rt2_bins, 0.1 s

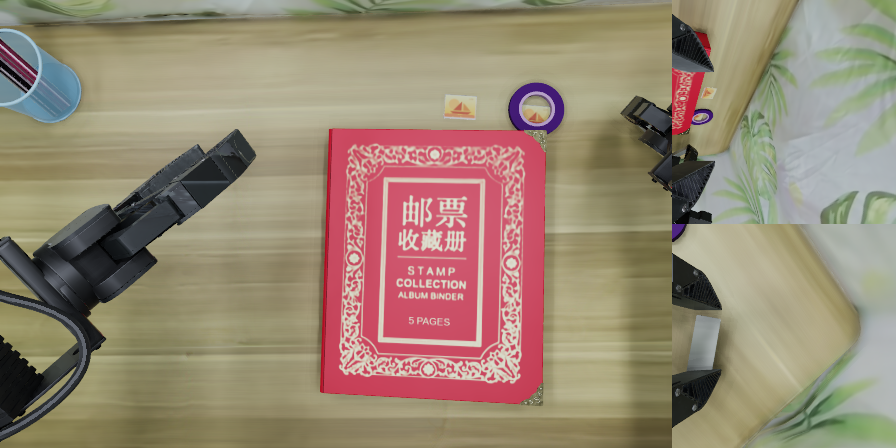R 459 -379 40, 32 -25 -91, -61 -79 0, 56. L 398 106 261, 66 -60 -45, -2 -61 79, 80. Camera 308 -8 720, 6 4 -100, 0 -100 -4

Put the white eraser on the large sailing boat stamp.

0 133 136 128 128 128 133 148 128 128 128 128 128 128 67
